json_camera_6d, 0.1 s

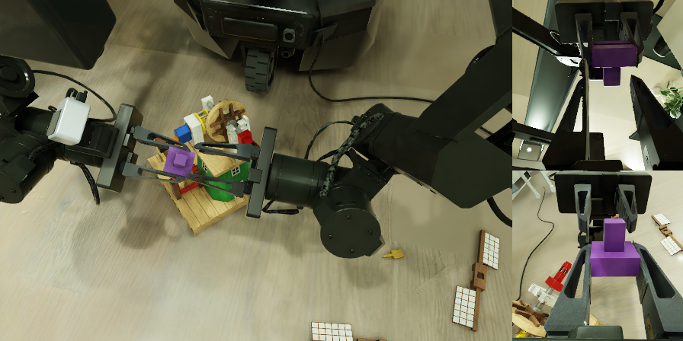R -98 -10 458, 97 22 -5, -23 96 -18, 32. L -66 -10 441, -98 -20 1, -20 97 -16, 31. Camera 642, 0 -58 -82
{"right": {"position": [-0.098, -0.010, 0.458], "rotation": [-0.005, -0.181, -0.983, -0.226, 0.958, -0.175], "gripper": 0.032}, "left": {"position": [-0.066, -0.010, 0.441], "rotation": [-0.019, 0.157, 0.987, -0.197, 0.968, -0.158], "gripper": 0.031}}

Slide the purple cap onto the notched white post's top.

{"right": {"position": [-0.098, -0.010, 0.458], "rotation": [-0.003, -0.182, -0.983, -0.227, 0.958, -0.177], "gripper": 0.000}, "left": {"position": [-0.072, -0.011, 0.441], "rotation": [-0.023, 0.160, 0.987, -0.190, 0.969, -0.161], "gripper": 0.032}}
